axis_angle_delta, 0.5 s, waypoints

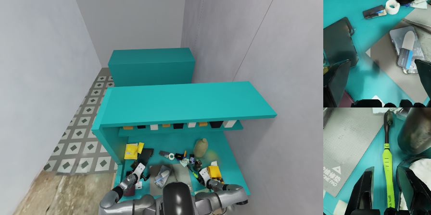R 187 -224 57, 52 36 -78, 55 -83 -2, 29. L 231 167 152, 52 -52 -68, -70 -71 1, 81. Camera -60 63 1131, 67 -4 -74, -6 -100 -1

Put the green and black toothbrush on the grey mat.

right position: 2.1 0.1 -3.1; rotation: -0.56 -0.72 -0.42 0.9; gripper: 2.8
left position: 0.0 0.0 0.0; gripper: 8.1
